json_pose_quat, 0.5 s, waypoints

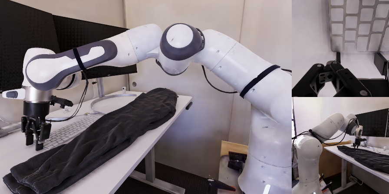R 734 328 12, 6 22 -97, -100 -3 -7, 59. Camera 148 534 297, 47 -85 -25, -88 -47 -4
{"arm": {"position": [0.734, 0.328, 0.012], "rotation": [0.102, -0.716, 0.689, 0.055], "gripper": 0.059}}

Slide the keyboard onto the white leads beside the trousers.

{"arm": {"position": [0.725, 0.308, 0.014], "rotation": [0.088, -0.706, 0.701, 0.053], "gripper": 0.060}}
